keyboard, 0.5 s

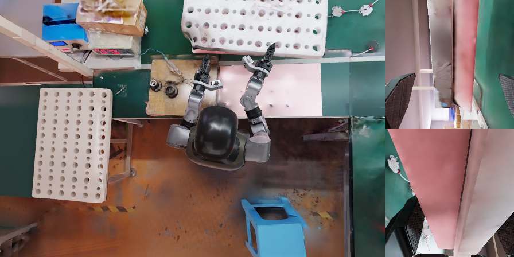R 211 895 373, 42 2 91, 0 -100 2, 58. L -36 899 337, 31 2 95, 0 100 -2, 82. Camera 1076, -11 99 7, 99 11 0

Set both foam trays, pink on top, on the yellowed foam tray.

R> x41 L> d7 w13
